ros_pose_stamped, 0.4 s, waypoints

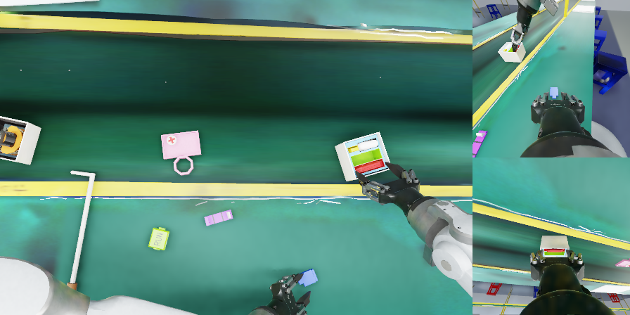R 513 -361 57, 54 16 -82, -29 96 0, 75. L 247 -197 37, 23 -60 -76, -94 -35 0, 42. Camera 430 12 868, 13 -6 -99, 0 -100 6
right_pose: {position: {x: 0.5127, y: -0.3609, z: 0.0572}, orientation: {x: -0.139, y: 0.945, z: 0.041, w: 0.293}}
right_gripper: {position: 0.0747}
left_pose: {position: {x: 0.2471, y: -0.1967, z: 0.0366}, orientation: {x: 0.772, y: -0.535, z: 0.282, w: 0.195}}
left_gripper: {position: 0.0415}

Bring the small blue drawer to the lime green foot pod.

right_pose: {position: {x: 0.5133, y: -0.3610, z: 0.0601}, orientation: {x: -0.139, y: 0.945, z: 0.041, w: 0.293}}
right_gripper: {position: 0.0834}
left_pose: {position: {x: 0.2547, y: -0.2087, z: 0.0131}, orientation: {x: 0.774, y: -0.532, z: 0.283, w: 0.193}}
left_gripper: {position: 0.0340}
